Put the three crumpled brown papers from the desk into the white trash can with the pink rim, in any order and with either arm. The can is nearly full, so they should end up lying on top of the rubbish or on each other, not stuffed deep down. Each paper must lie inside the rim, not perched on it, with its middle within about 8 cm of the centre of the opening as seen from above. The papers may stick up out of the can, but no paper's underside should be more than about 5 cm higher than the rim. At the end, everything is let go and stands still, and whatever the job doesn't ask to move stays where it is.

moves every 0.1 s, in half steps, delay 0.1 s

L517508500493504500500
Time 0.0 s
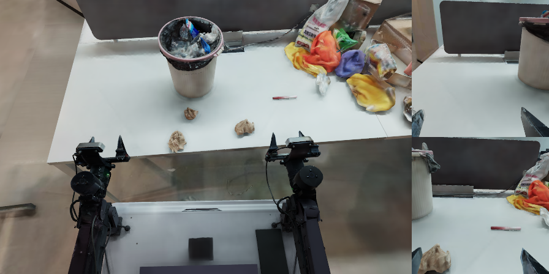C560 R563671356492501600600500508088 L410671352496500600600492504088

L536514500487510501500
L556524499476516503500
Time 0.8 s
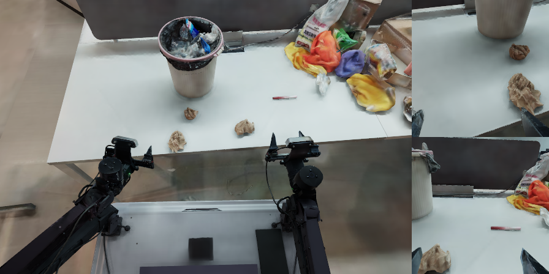C560 R563671356492501600600500508088 L436686351520539590598497479088

L585544517469526510500
L576546520472526510500
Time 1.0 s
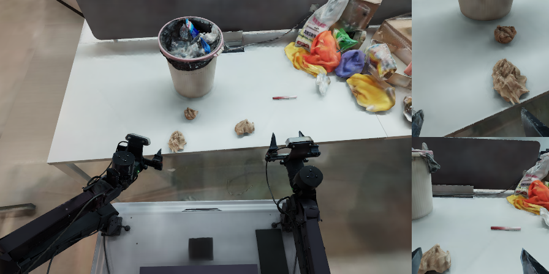C560 R563671356492501600600500508088 L444692352525551582596499472088

L568542522474524509500
L549536521482520509500
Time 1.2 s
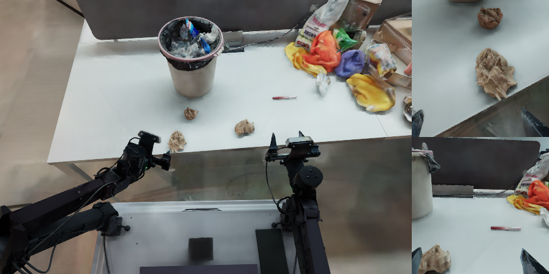C560 R563671356492501600600500508088 L450697354529560574594499465088

L537532520487518508500
L522520517492512504500
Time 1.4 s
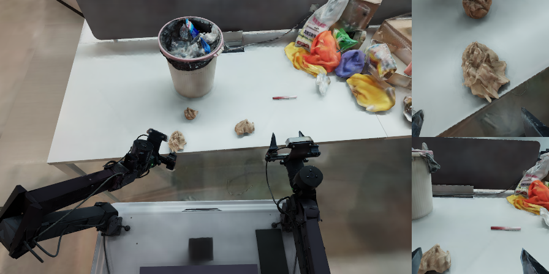C560 R563671356492501600600500508088 L454701356531566568591499459088

L514512515497508501500
L510500510
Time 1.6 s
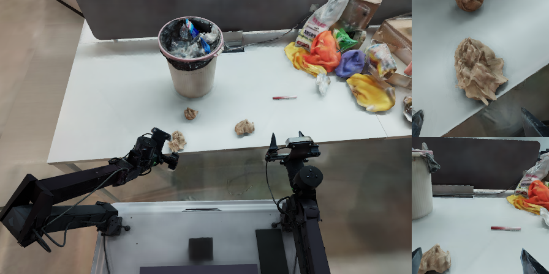C560 R563671356492501600600500508088 L456704357532569565590499457088

L507494507
L505492503
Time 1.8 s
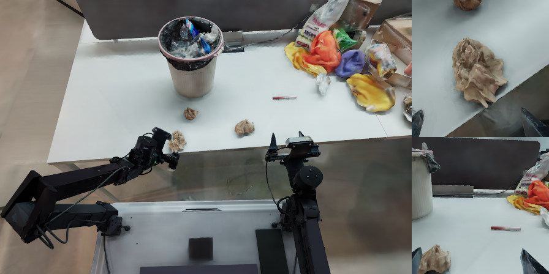C560 R563671356492501600600500508088 L456705357532569564590499456088

L505494503
L503494502
L503494502
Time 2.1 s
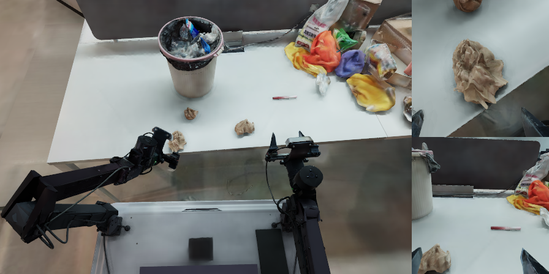C560 R563671356492501600600500508088 L456705357532569565590499456088

L503496502
L503496502
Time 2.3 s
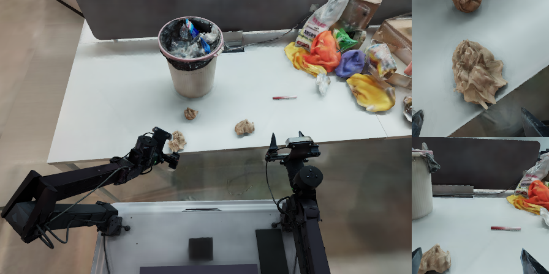C560 R563671356492501600600500508088 L456704358533569565590499456088

L502496501
hold
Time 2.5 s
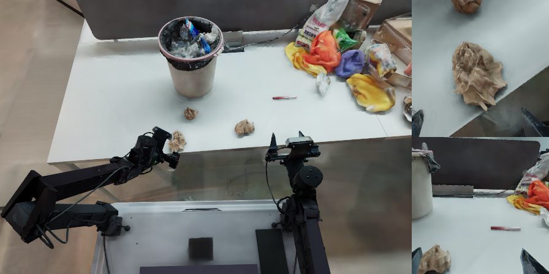C560 R563671356492501600600500508088 L457704358533568565590499456088

hold
hold
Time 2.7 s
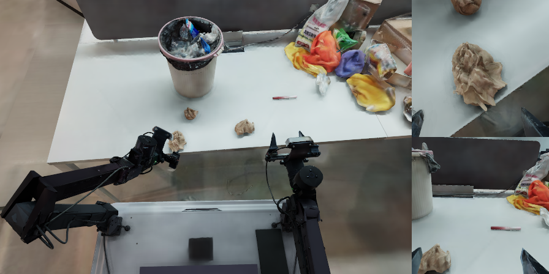C560 R563671356492501600600500508088 L457704358533568565590499455088

hold
L509510508
L517522518
L526534532
